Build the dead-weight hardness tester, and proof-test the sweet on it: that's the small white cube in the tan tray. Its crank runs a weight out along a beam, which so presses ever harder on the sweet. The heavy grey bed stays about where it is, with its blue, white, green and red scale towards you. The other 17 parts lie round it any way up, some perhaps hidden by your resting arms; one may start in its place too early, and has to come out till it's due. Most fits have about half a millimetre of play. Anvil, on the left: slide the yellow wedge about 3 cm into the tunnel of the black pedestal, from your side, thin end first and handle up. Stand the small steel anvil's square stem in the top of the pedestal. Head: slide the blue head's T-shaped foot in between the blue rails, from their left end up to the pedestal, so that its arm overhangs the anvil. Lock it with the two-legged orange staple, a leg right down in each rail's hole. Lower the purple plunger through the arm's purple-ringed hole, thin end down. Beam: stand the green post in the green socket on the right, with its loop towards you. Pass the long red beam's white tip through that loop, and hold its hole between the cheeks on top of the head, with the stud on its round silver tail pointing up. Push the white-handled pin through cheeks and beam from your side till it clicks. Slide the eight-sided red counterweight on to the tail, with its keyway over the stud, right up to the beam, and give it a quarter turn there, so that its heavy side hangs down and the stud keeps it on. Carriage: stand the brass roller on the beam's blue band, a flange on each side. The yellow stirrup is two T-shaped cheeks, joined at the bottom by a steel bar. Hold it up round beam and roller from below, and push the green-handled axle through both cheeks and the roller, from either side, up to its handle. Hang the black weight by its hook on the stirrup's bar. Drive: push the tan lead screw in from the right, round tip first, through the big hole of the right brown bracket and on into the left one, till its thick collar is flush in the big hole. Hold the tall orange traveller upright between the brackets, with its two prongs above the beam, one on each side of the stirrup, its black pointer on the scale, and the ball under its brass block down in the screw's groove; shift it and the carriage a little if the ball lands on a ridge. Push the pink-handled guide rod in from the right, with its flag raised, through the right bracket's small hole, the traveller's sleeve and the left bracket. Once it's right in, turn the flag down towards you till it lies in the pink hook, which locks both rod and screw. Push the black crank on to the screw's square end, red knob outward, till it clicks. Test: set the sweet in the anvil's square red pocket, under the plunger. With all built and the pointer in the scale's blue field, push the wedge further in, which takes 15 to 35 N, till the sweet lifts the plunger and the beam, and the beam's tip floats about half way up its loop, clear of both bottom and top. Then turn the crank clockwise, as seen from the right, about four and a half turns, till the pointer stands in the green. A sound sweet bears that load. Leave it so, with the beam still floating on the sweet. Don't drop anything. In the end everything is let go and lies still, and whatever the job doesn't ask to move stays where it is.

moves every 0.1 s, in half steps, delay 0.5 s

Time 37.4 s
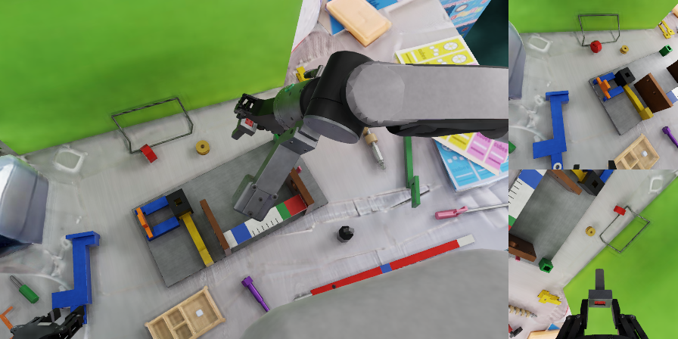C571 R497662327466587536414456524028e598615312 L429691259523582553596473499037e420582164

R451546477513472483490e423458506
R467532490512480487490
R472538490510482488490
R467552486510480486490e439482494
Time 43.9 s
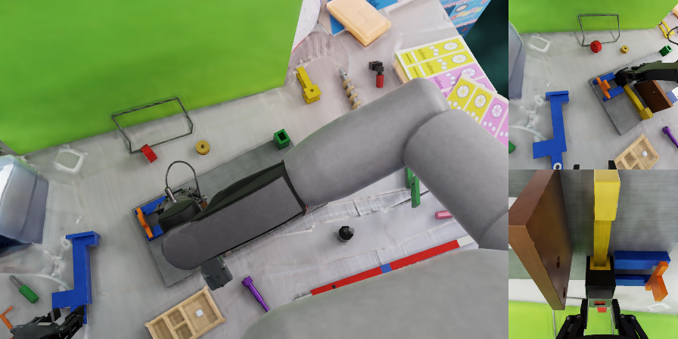C571 R464715313476586545412500452028e547621306 L429691259523582553596473499037e420582164

R500498500500500500514
R500498500500500500512
R500498500500500500509
hold
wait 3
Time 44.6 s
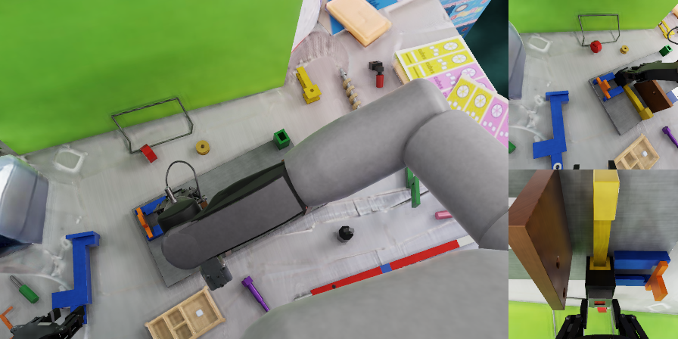C571 R464715313476586545412500452037e547621306 L429691259523582553596473499037e420582164

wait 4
R508476488 L486484519500510515500
R515452477 L472468538498520527500
R531448488 L470464543501522532500
R546454505 L473472536501522532500
R536474511 L488486519501514517500
R537480517 L495494511502512515500
R551480524 L491502502501514519500
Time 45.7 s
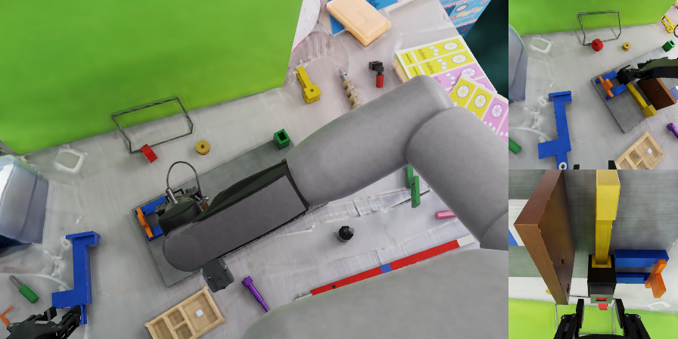C571 R466710310476586545412501452038e549619308 L426689261519585550598482493037e420582165

R563478533 L494502500499516518500
R565478534e553450524 L494504498498516520500
R565478534e552444522 L494504498500516521500e495486511
R564474538 L494504498501516519500e495486511
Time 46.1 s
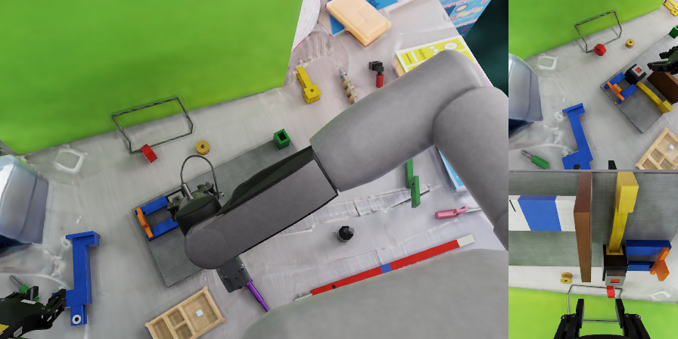C571 R473704311476586545412500452038e557614312 L421685266510587549598500481037e418583166

R564476536 L493506496498516520500
R565478534 L494506498498516520500
R565478534 L494506498499516518500
R566478532e565458500 L494504498501516519500
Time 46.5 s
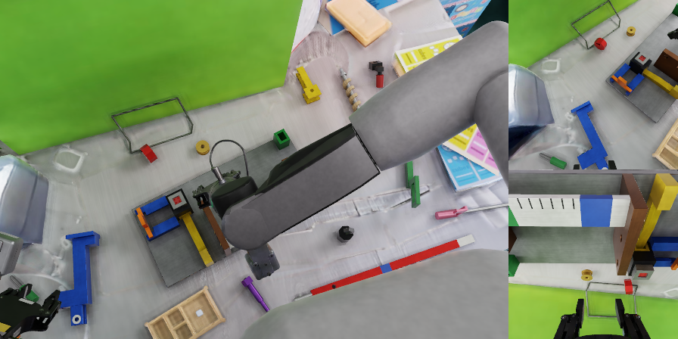C571 R486699317475586545412500452038e568607316 L419686266502587548594515470037e418582167

R566478532e564458496 L494504498500516521500
R565476534 L497506497499516518500
R565476534 L497508495499516518500
R565476534 L495508496501516519500
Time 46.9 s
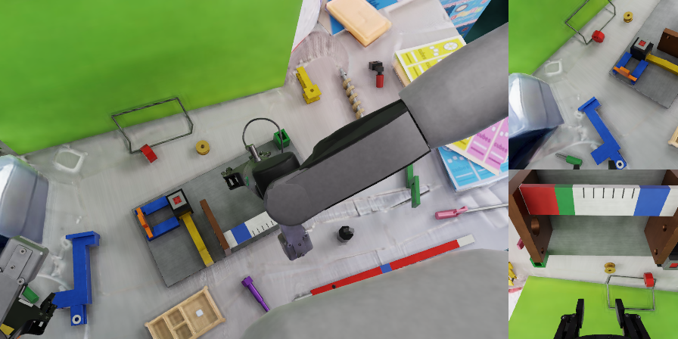C571 R499695324476586545412500452038e581599318 L416686265494587548587528459037e417580168

R565478534 L497508497499516518500
R565478534 L497508497499516518500
R565478534 L496506499501516519500
R565476534 L497508497501516519500
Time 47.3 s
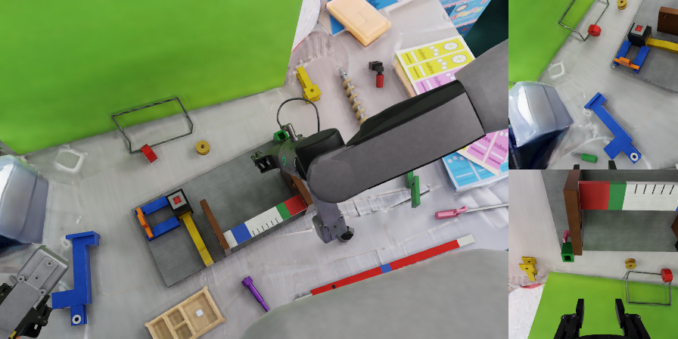C571 R512690330475586545412500452038e595592316 L414686266486585550576542450037e416580169

R565476534e576502456 L497508497499518518500
R565476534e575508451 L497508497499518518500
R566478532 L495508496501516519500
R564478531 L495510496501516517500
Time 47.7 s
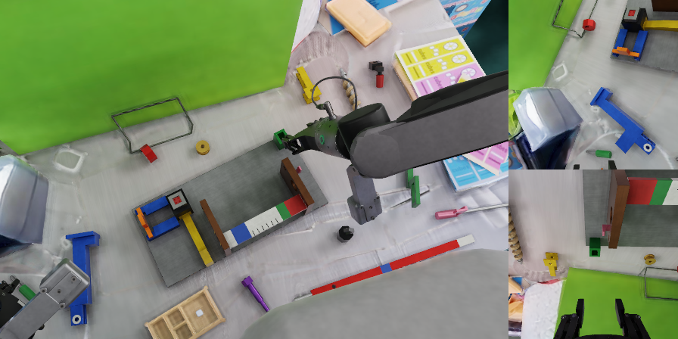C571 R525686336475586545413500452038e610589311 L412687266479582553562553442037e416579171

R566478532 L495510496499516516500
R566478532 L494508498501516517500e490496518
R566476536 L496508501501518517500e490498518
R566476536 L498508501501518517500
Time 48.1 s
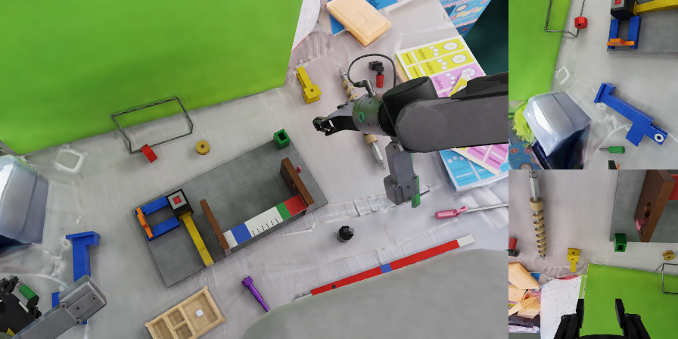C571 R538681342475586545413500451038e624588302 L411687267474578557545562436037e415579172

R566476536 L497506503504518516500
R541486523 L496508505505522518500
R514494510 L498508508508528521500
L501508511511530520500
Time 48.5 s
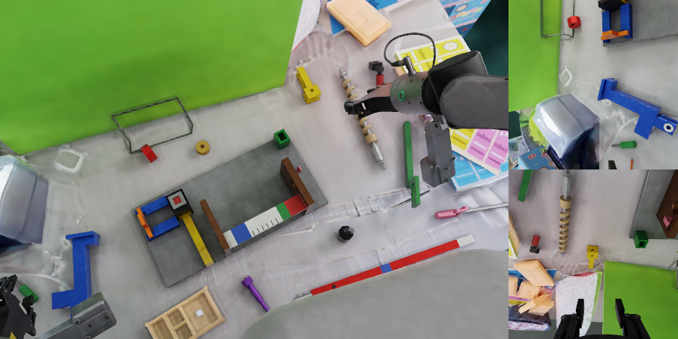C571 R550677348475586544413500451038e634588292 L409688267472573562528568432037e413579175

L499510510509530517500
L499510512509530517500
L499508512511530518500
L502508513511530518500
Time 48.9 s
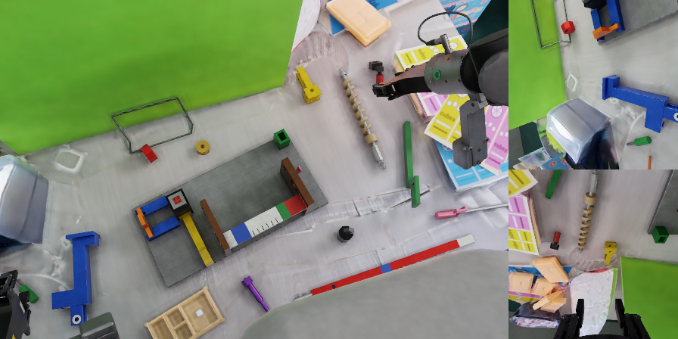C571 R559674352476586545412500452038e639590285 L408687270473565571505575434037e412580177

L502510513511530520500
L504508516511530518500
L506508514512530516500
L509506517514530517500
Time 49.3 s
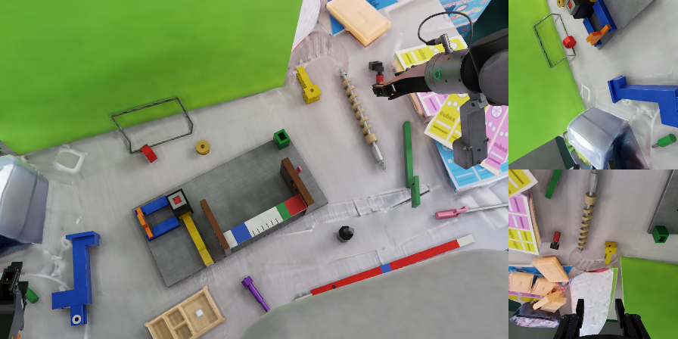C571 R559674352476586545412500452038e639590285 L409687274482554582480580443037e410583179

L511506518514530517500
L515504519516530517500
L519502520516530517500
L520502523516532517500
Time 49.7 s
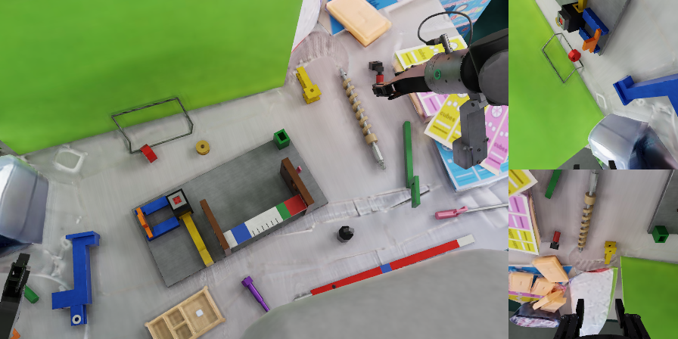C571 R558674352476586545412500452038e639590285 L410688277495544590457580458037e408588182

L518500524516532515500
L517500526516530517500
L518500524516530517500
L518496524517528520500
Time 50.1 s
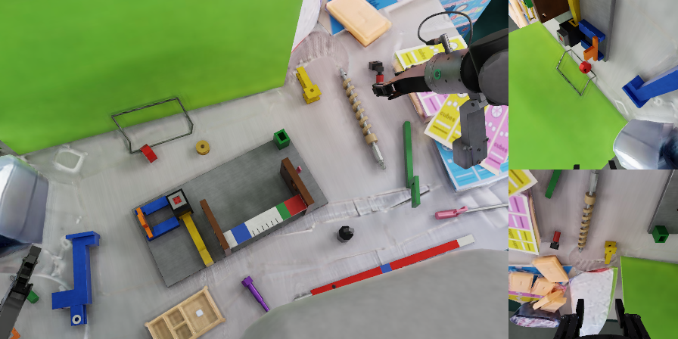C571 R558674352476586545412500452038e639590285 L414688281511534593440577479037e407594186

L515496525517528522500
L518496524515530521500
L515494525514528523500
L513492525512528524500
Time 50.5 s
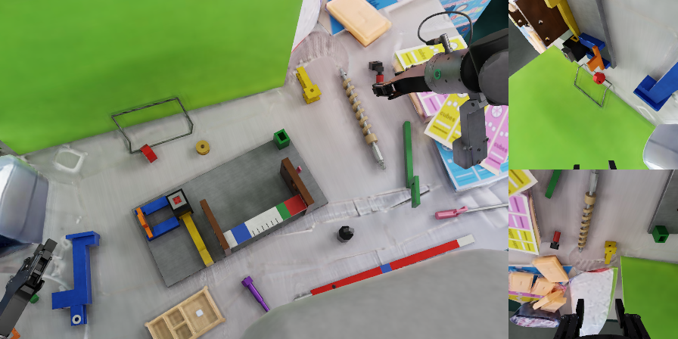C571 R558674352476586545412500452038e639590285 L419688286530526592429570504037e406600190

L514492523510528524500
L512492522508528523500
L512492522505528525500
L512490524503526526500
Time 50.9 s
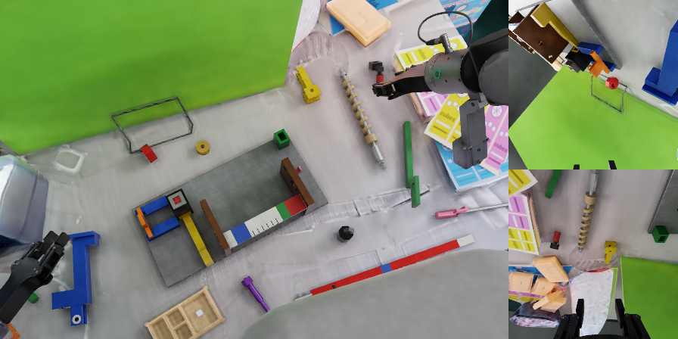C571 R558674352476586545412500452038e639590285 L423687289546522586422556527037e405604194

L512490524502526528500
L512488522503528526500
L514488523501528525500e499506510
L513496520500528527500e500510513
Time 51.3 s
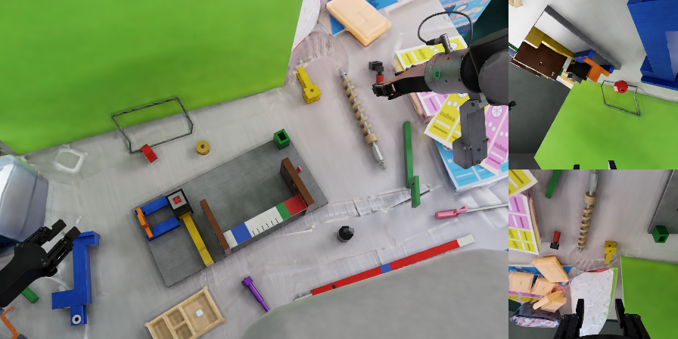C571 R558674352476586545412500452038e639590285 L426687293559528576421540546037e405605198

L518500518503528526500
L521520513501528525500
L521532513501528525500
L519548506499526525500
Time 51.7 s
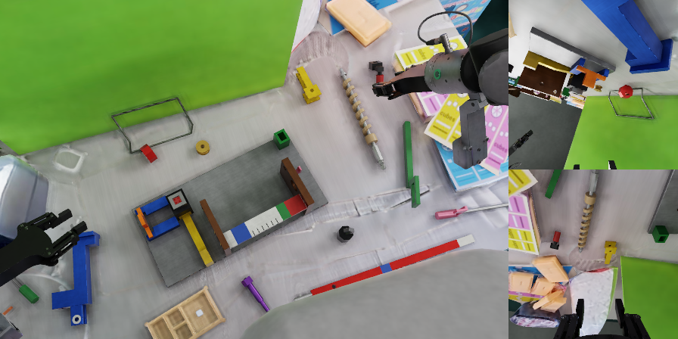C571 R558674352476586545412500452038e639590285 L429686296566542562426525562037e404605200

L518554501498520520500
L516548501497516516500
L513540498499514512500
L510532501499510510500
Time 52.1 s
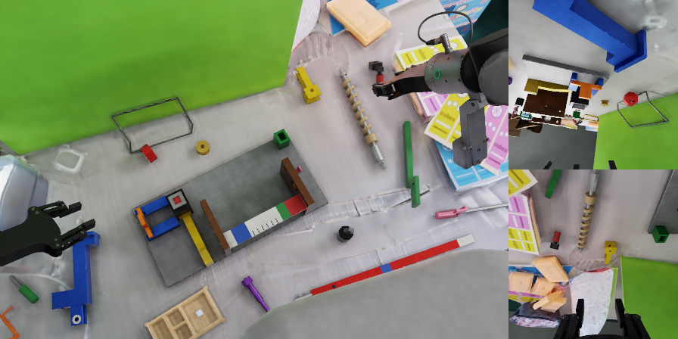C571 R558674352476586545412500452038e639590285 L432690298568555548437510577037e404607204

L509528498500508508500
L507522498500506506500
L505520497498504506500
L505518497498504506500
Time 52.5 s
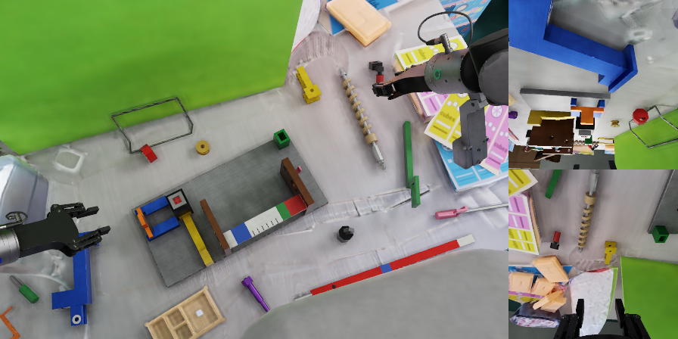C571 R558674352476586545412500452038e639590285 L435700298566564539447504584037e405610210

L504516499499504504500e499492516
L504514499499504504500e499490518
L502514499500506506500
L504510499501504504500
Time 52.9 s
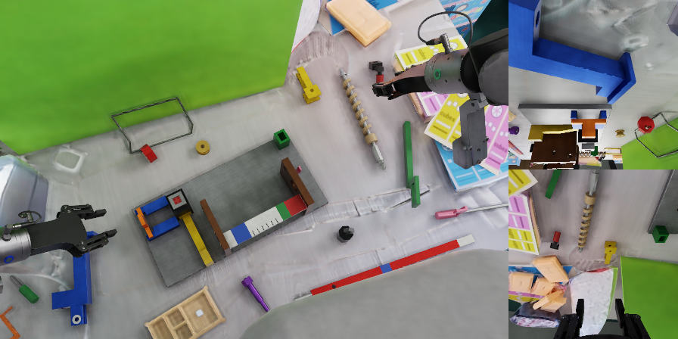C571 R558674352476586545412500452038e639590285 L436705297564568536450501587037e405611212

L504504499
hold
hold
hold
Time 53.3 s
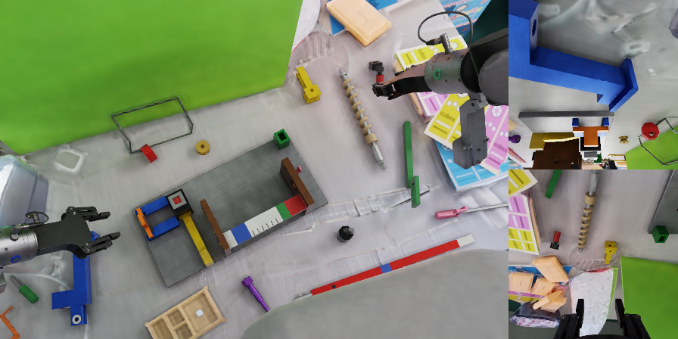C571 R558674352476586545412500452038e639590285 L437708297562570534453500588037e405611214

hold
L517520507
L530534513501502498500
L533536510
L523530507
L517524505e505502526
L514520502e503498526
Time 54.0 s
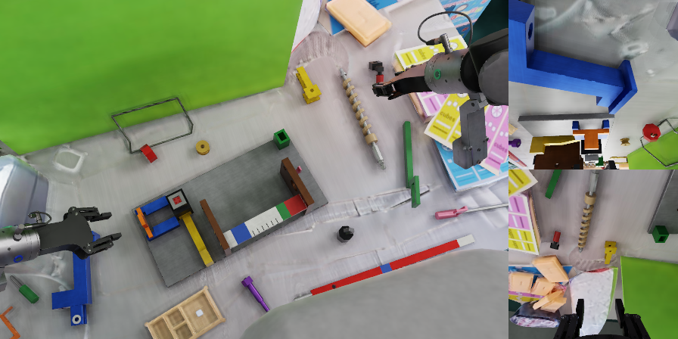C571 R558674352476586545412500452038e639590285 L438709298562571534453499588037e405612216

L507514504
L507510506
L508510507
L510510503
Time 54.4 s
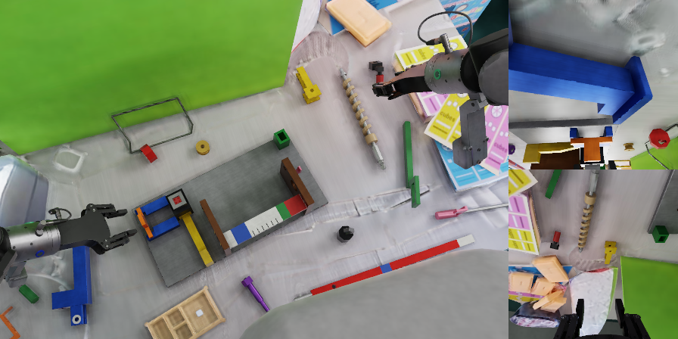C571 R558674352476586545412500452038e639590285 L444715300563570534454499589037e406615220

L510512501e503496520
L508512502e502494521
L501506502499502502463
L499502502500500500463
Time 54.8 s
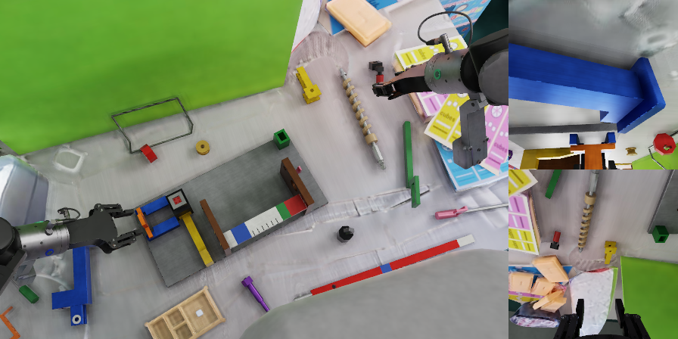C571 R558674352476586545412500452038e639590285 L445717301563570533454499589037e407615224

L498500499500500500476
L498500499500500500477
L498502499500500500477
L498502499
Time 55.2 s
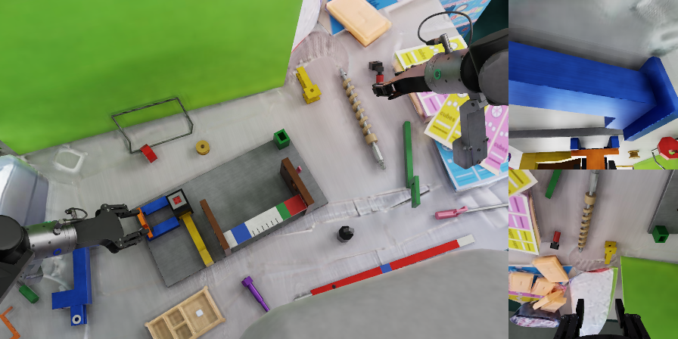C571 R558674352476586545412500452038e639590285 L447719302563570533454499589023e407614226

L500500500
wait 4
L498488499
L498474499
L498464499
L498464499
L498446499494492498490
L499430498490486497490e486456471
L497412495486480492490e485450460
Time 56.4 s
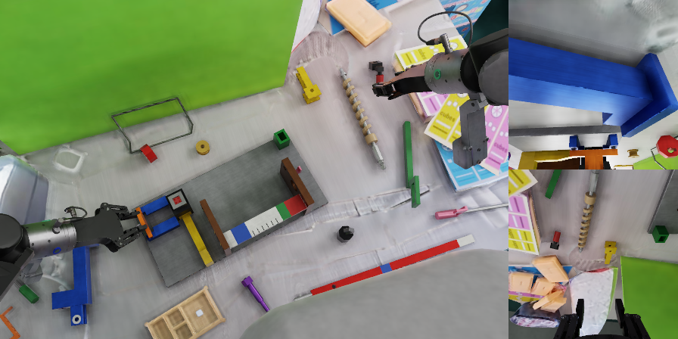C571 R558674352476586545412500452038e639590285 L447717302563570533454499589023e407613225

L495408488479476492490
L495436488478472491490
L498460491478472489490
L498484487478472491490
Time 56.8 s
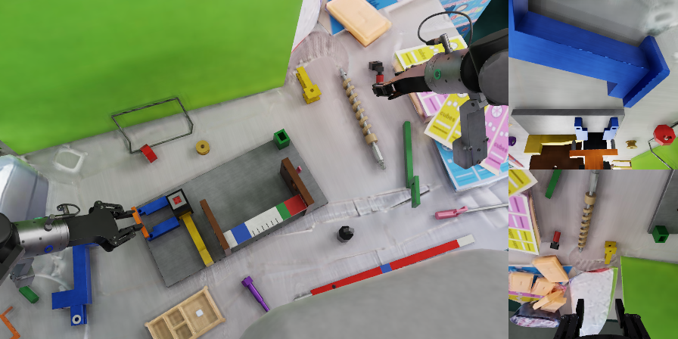C571 R558674352476586545412500452038e639590285 L447707301562571533449504586023e405607220

L497490489478472491490
L500492485478472491490
L498494487478472491490
L498494487476474489490
